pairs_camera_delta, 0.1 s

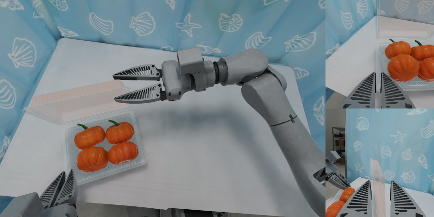R -110 -54 421, -99 16 -1, -15 -94 31, 54. L -265 188 456, -23 -32 92, 96 -21 17, 14. Camera 560, 7 -43 -90

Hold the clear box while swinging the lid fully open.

R: position x=-6 y=-19 z=+10 rotation rx=-9.6 ry=-2.1 rz=+2.0 grip=-1 | L: rotation rx=+0.0 ry=+0.0 rz=-0.1 grip=-6
